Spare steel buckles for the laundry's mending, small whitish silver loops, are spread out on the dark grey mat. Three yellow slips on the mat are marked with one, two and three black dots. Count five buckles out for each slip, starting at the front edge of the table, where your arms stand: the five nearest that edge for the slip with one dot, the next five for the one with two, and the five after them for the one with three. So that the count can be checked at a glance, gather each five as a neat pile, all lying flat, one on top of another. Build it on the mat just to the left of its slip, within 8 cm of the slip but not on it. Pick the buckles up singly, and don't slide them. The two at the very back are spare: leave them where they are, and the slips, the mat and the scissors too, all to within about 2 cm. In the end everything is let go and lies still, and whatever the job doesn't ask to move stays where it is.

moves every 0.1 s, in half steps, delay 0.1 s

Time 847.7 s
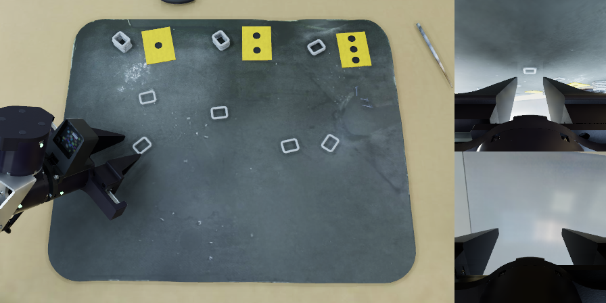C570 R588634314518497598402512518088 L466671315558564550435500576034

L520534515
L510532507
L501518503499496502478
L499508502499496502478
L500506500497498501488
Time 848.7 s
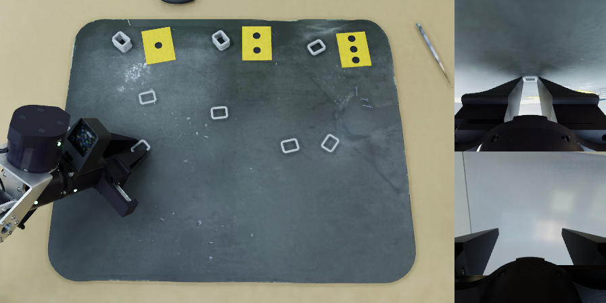C570 R588634314518497598402512518088 L468674316557567548435501576018

L558448541504508497500
L565462545504508497500
L565482545503508499500
L567496541500508500500
L567502541499508502500
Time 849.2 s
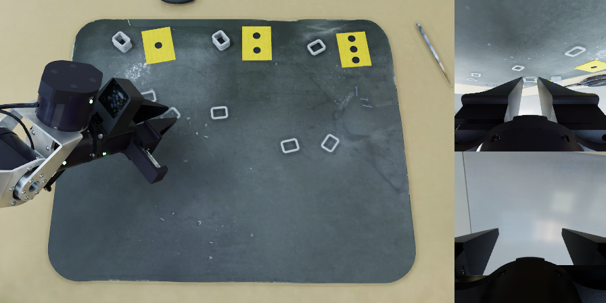C570 R588634314518497598402512518088 L482665326561564547439500580018

L568504542499508502500
L568504542499508502500
L569506540499508502500
L569510540500508500500
L569512540500510500500
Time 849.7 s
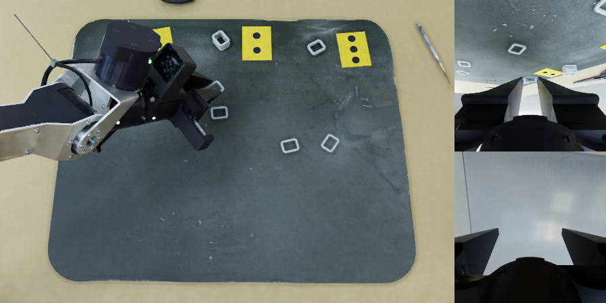C570 R588634314518497598402512518088 L496665335563564543443500582018

L568514539497510501500
L569514540497508501500
L568514542500508500500
L564516537500508500500
L544514525499506502500
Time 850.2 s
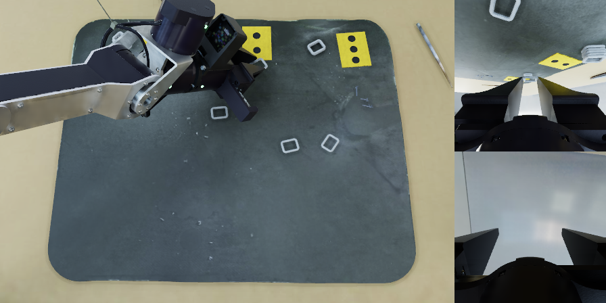C570 R588634314518497598402512518088 L512667345566564539449500586018

L536514518
L536510518
L536508518
L529510517
L522510514
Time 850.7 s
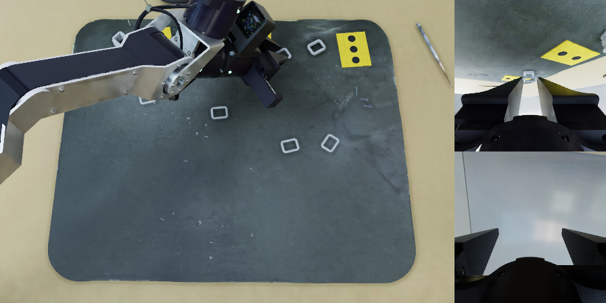C570 R588634314518497598402512518088 L520669350567564537451500587018

L517508511
L516506508
L516504508
L516504508
L515506510
